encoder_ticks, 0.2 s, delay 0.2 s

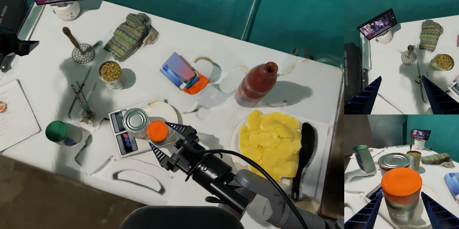R joints -9 -49 49 -135 1 24 -60, 311 24 110, 59 77 -25, 79 -61 1, 76. L joints -70 83 -45 -70 102 66 109, 551 382 257, 55 -26 -79, -43 -90 0, 81. Camera 183 -14 910, 23 0 -97, 0 -100 0
1945,1491,2602,509,2057,2325,1369,76,1255,2993,1538,1255,3204,2804,3287,81

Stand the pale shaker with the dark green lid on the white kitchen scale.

1998,1350,2527,393,2013,2330,1412,78,1337,3096,1539,1079,3236,2768,3234,92
